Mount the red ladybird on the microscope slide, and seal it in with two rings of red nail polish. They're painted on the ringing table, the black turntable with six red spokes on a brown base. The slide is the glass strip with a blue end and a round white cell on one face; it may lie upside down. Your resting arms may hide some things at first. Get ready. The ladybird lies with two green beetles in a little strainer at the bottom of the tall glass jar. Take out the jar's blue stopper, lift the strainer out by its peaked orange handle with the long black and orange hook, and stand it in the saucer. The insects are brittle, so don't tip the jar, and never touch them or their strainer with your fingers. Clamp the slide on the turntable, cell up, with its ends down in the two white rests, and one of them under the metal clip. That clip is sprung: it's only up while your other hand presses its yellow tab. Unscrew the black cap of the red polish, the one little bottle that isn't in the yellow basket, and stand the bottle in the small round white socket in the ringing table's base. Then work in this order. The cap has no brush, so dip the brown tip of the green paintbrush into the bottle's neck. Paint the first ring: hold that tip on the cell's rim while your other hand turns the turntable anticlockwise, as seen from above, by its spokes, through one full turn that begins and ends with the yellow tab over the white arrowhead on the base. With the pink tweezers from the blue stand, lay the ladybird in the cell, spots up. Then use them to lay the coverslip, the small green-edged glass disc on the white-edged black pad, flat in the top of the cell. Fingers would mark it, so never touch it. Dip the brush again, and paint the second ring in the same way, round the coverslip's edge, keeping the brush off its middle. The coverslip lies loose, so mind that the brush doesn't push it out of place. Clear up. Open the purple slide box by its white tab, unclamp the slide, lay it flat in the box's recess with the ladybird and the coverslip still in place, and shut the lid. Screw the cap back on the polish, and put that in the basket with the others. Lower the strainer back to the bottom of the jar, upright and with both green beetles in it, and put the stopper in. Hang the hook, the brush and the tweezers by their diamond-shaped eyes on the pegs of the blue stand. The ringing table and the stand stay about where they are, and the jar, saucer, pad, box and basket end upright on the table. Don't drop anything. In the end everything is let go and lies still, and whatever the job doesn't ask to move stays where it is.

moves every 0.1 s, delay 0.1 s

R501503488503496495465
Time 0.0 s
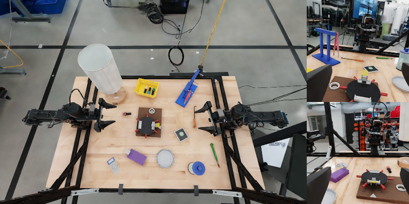C565 R553680306401496486486503599080 L449680316600499505505488401080

R503506476506492490465
R504509469508489487477
R504509469508489486495
R503508470507489487500
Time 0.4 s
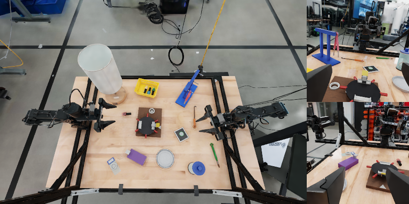C565 R555683295405514473473497596046 L449680316600499505505488401080

R503507471507490488500
R503507473507491488500
R504507472506491488500
R504507471506490487500
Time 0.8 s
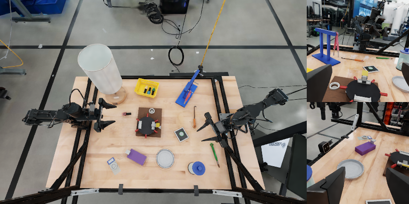C565 R556686284413533463459494591046 L449680316600499505505488401080

R504508469507489487500
R504508471508490487500
R504507471507490488500
R504507472506490488500
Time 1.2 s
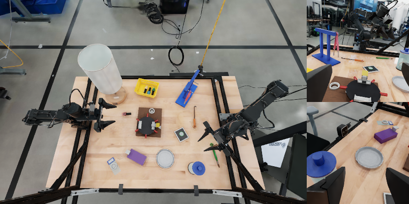C565 R558690271429555456444493582046 L449680316600499505505488401080

R504507473506491488500
R503505474506491488500
R503506478506492490500
R503504481504493492500
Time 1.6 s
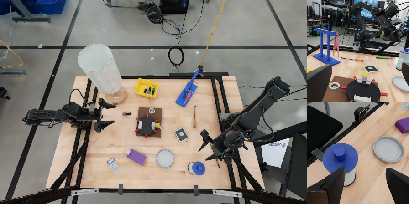C565 R559692263442567454435496576046 L449680316600499505505488401080

R503503486503495494500
R501503490502497495500
R501503491502497496500
R501502492502497496500
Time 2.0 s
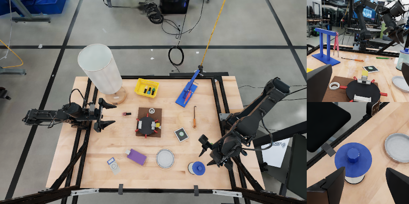C565 R560693258449573453431498572046 L449680316600499505505488401080

R502501493502497497500
R501502495501498497500
R501501495501499498500
R501502495501498498500
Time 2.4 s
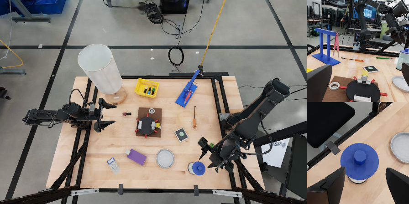C565 R560693256454575453428499570046 L449680316600499505505488401080

R502502495501498497500
R501501496
R500500498
hold
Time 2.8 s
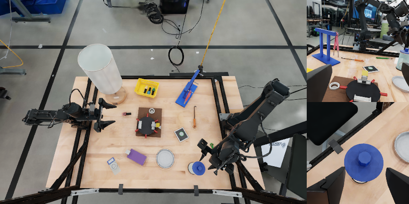C565 R561694254456577454427500568046 L449680316600499505505488401080

hold
hold
hold
R497506496
R493510493
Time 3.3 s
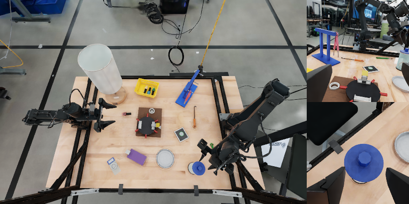C565 R560695253456577454427500568046 L449680316600499505505488401080

R492511492
R495506496
R497505497
R496505496
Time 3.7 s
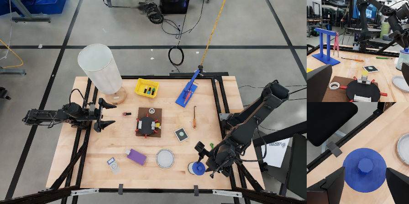C565 R558698252456577454427500568046 L449680316600499505505488401080

R496505496
R497504497
R498504498
R497504498
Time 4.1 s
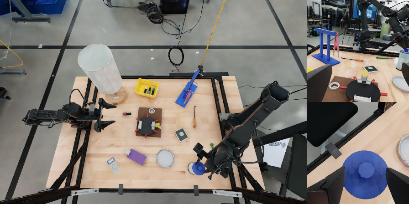C565 R556699250456577454427500568046 L449680316600499505505488401080

R497504497
R497503497
R499501498499500501462
R500500500500500501462
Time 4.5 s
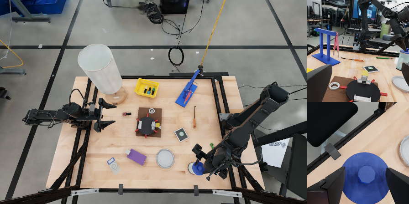C565 R556701249456577453427500568033 L449680316600499505505488401080

R500501501500500500475
R499499500500500500490
R500499500500500500490
R500500500500500500490
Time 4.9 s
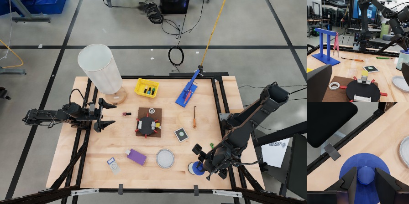C565 R556701249456577454427500569019 L449680316600499505505488401080

hold
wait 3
R500489501
R501479502
R506479514500503500490
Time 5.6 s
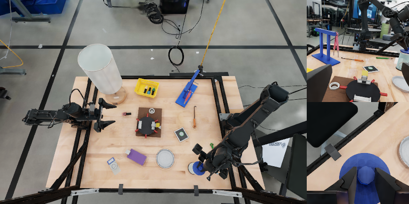C565 R556697250456577454427500569019 L449680316600499505505488401080

R512486527500505500490
R509495521500504500490
R507501522500504500490
R508505529500506500490
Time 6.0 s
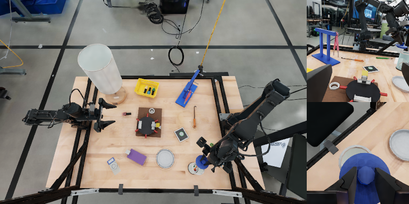C565 R559694258453577456431500572019 L449680316600499505505488401080

R506505524500505500490
R501511519500505500490
R497518522500507501490
R492527520500507500490
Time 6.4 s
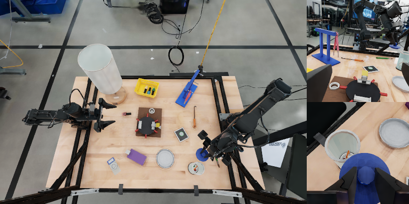C565 R560698268450577460438500578019 L449680316600499505505488401080

R487529514500506500490
R486530511500506501490
R485531507500505501490
R484530503500504500490
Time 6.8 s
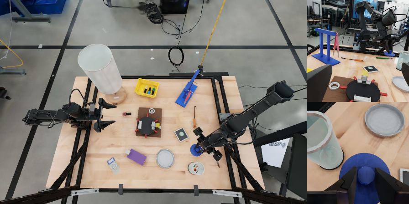C565 R555711273446577465444499583019 L449680316600499505505488401080

R484526501500504500490
R490517501
R493513500
R494514501500501500490
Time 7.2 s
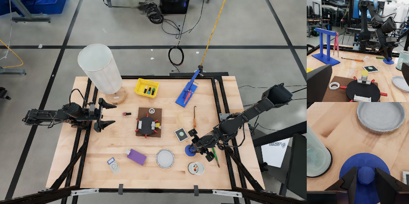C565 R551719273445577467447499585019 L449680316600499505505488401080

R494514501
R495510501499501501490
R497508500
R499507500
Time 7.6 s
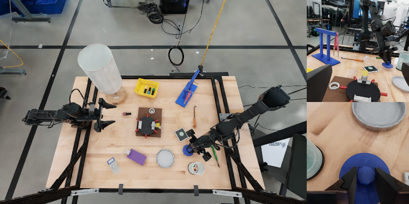C565 R549723273444576467448499586019 L449680316600499505505488401080

R500506500
R500505499
R500506500
R500505500
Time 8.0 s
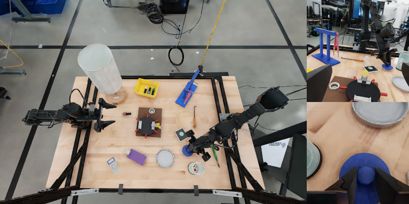C565 R549726273444576467448499585019 L449680316600499505505488401080

R500505500
R500503500
R500501500500500500524
R499499500500501500524
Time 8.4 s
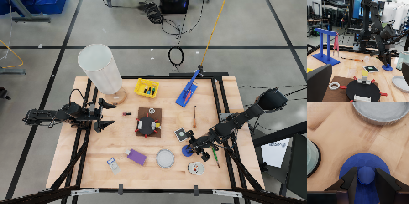C565 R549727273444576467448499585023 L449680316600499505505488401080

R500500500500500500518
hold
hold
hold
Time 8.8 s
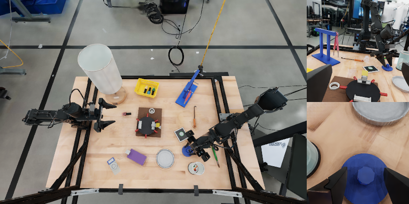C565 R548727273444576467448499586041 L449680316600499505505488401080

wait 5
R506487504501500499500 L511502491501502502500
R512474507 L522504482502504503500
R509480505 L516502487501503502500
R507486510506496497500 L517503488501503502500
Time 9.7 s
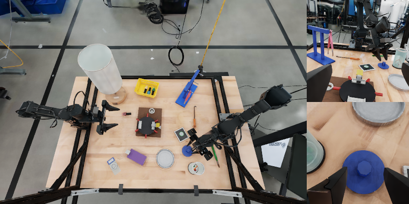C565 R552721275445577468448499586041 L455681311600502501501489401080

R507486516511492494500 L523507482502504505500
R509489520514490491500 L527503477502505503500
R508495520514490491500 L528505478502505504500
R506497517513490492500 L527506479502505505500
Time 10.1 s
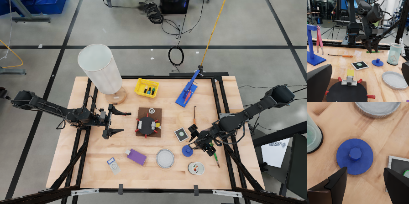C565 R555716282457587476438491578041 L464684303599510495495492400080

R506499517513491492500 L526506479502505505500
R506499517513491492491 L525505479502505504500
R506499518514491491491 L524505480502505504500
R505500518514490492494 L525506480503505504500
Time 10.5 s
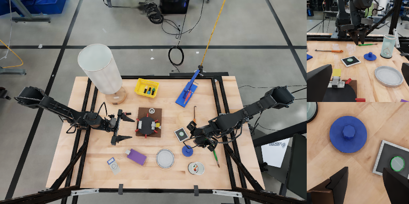C565 R557716289471595487427486567034 L474687295598517488489494401080

R505500517513491492500 L526506479503505504500
R505501518512491492500 L527506478502505505500
R505501518513491492500 L527505477502505505500
R505503518513491492500 L527505478502505505500
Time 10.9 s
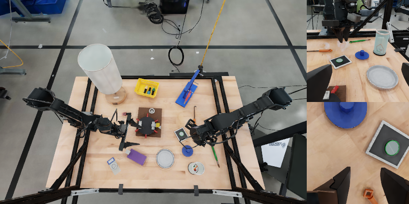C565 R560716297484599504416485552033 L486690285595524481481496402080

R506503518514491492500 L526505480502505504500
R505504518513491492500 L524505480502505504500
R505504518513491492500 L524505480502505504500
R505505518513490492500 L525505479503505504500
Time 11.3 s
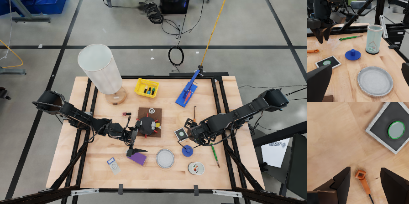C565 R562718304493598518410486540033 L495692278592530476476497403080

R505505519514490491500 L527504479503505504500
R505506518513491492500 L527505478502505505500
R504505515511492494500 L524505479502505505500
R503504510508495495500 L517504485502504503500
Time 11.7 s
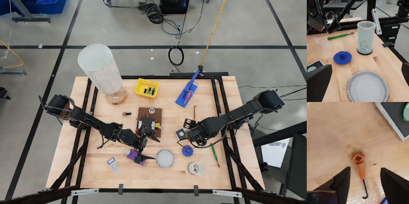C565 R564720311500594534404490526033 L506694269588537471469498405080

R502504509507495495500 L514503489501503502500
R503505510507495495500 L513502490501503502500
R503505510507495496500 L512502490501502502500
R502503508506496497500 L509502492501502502500
